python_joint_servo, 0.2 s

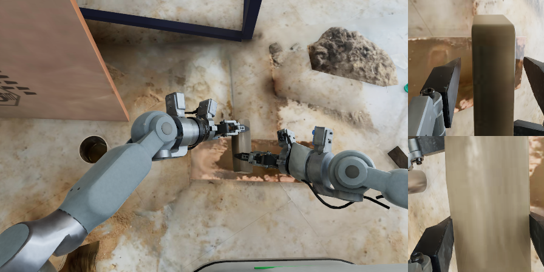R joints -38 51 -46 103 109 -9 25, 318 84 168, 25 68 -69, -1 -71 -71, 52. L joints 42 -37 26 -91 -107 38 -4, 392 92 170, 16 -70 -70, -1 -71 71, 47. Camera 157 198 1125, 23 -1 -97, -4 -100 0
right.servo_j([-0.671, 0.887, -0.803, 1.798, 1.906, -0.160, 0.432])
right.gripper.move(0.052)
left.servo_j([0.735, -0.651, 0.454, -1.582, -1.868, 0.668, -0.070])
left.gripper.move(0.047)

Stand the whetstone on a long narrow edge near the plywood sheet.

right.gripper.move(0.040)
left.gripper.move(0.012)
